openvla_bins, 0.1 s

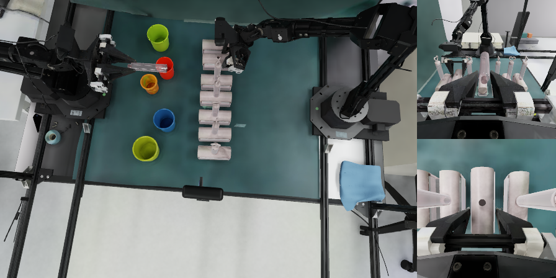R 56 -283 902, -50 15 86, 3 -98 18, 45. L -210 -199 689, 100 8 0, -8 97 -21, 19. Camera 901, 1 -20 -98

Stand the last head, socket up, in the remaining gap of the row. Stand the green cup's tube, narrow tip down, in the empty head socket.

128 128 128 128 128 128 0 128 128 128 128 128 128 0
